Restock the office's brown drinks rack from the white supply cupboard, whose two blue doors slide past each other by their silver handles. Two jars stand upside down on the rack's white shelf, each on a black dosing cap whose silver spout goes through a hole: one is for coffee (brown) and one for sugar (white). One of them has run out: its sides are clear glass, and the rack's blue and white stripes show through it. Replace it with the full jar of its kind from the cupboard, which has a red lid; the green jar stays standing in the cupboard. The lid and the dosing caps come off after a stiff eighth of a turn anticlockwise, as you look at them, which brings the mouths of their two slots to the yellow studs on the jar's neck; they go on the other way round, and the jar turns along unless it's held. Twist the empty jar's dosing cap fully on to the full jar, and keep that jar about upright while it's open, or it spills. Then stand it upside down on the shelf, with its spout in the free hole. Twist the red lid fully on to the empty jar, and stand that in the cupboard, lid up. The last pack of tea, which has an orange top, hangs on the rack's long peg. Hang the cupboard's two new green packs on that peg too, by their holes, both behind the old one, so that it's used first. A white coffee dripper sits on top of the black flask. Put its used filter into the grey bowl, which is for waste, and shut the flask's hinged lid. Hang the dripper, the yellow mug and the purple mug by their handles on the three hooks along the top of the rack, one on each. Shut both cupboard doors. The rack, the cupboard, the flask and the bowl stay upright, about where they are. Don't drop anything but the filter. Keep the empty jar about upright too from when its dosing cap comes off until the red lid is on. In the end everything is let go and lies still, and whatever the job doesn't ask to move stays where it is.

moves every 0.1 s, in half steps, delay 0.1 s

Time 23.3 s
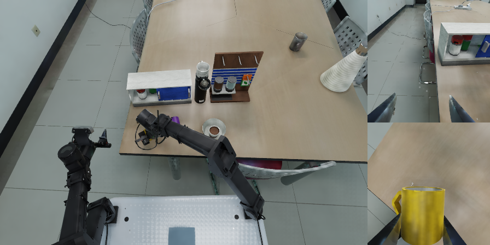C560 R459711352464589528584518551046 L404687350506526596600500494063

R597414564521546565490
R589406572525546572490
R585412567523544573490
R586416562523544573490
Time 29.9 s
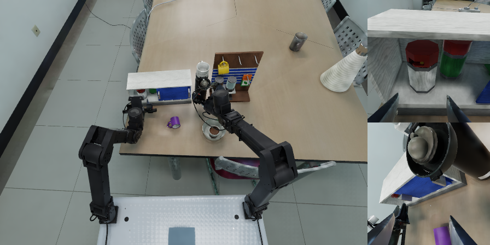C560 R509689390450553568570571495063 L441710408496520598600500504056

R446558442461456436500 L496504499
R450554443461456436500 L496502499
R454552442461456436500 L498502499
R458552441461456436500
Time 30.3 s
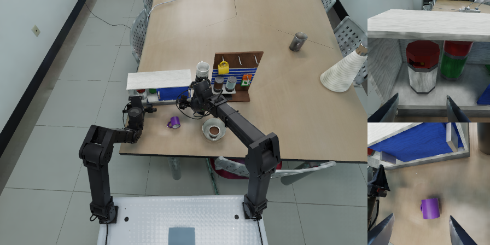C560 R496696382459582540590542506063 L440710408496520598600500505056

R467558443464460441500
R474562449468466446500
R491562467478480464500
R505558480489492480500
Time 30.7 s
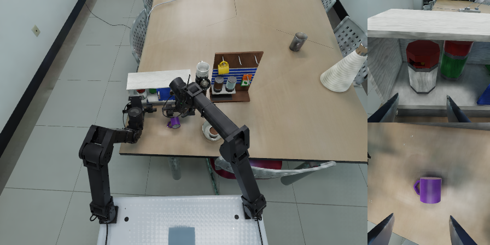C560 R488706375478596517596518522063 L440711408496520598600500505056

R511530493496498493500
R508512500
R508500498
R509502496
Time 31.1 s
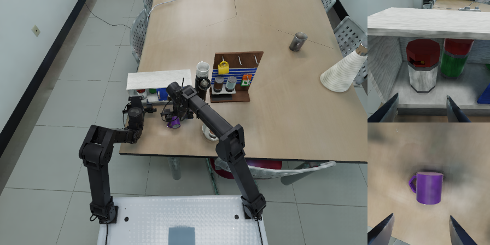C560 R488710375479596516596517522063 L440711408496521598600500505056

R511502495498500494500
R509502494
R509502494
R505500497
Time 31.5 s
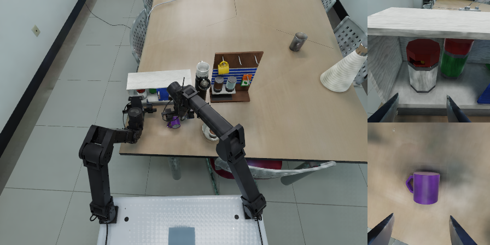C560 R489710375481597516596516521063 L440711408495521598600500505056

hold
hold
hold
hold
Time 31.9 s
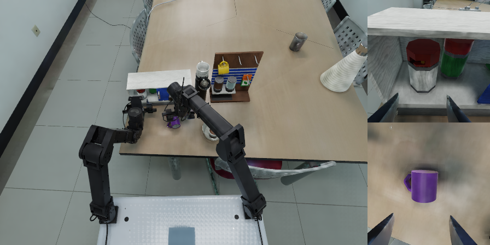C560 R489710374481597515596515522063 L440711408495521598600500505056

R496512501 L499504511
R492526502 L497508521
R486546504 L496514540
R484560508502500499500 L497520550
R484564510 L498518550
